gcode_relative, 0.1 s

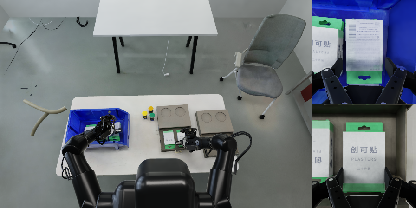R 393 -207 26, 32 3 -95, 8 -100 0, 72. L 449 282 71, 27 -1 -96, 8 -100 3, 80. Camera 1 8 1275, 49 -2 -87, -1 -100 1

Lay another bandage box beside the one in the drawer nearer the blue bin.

T1 G91 G1 X-0.2 Y0.1 Z-2.9 A0.0 B0.0 C0.0 S68.0
T2 G91 G1 X0.2 Y0.3 Z-3.4 A0.0 B0.0 C0.0 S79.3
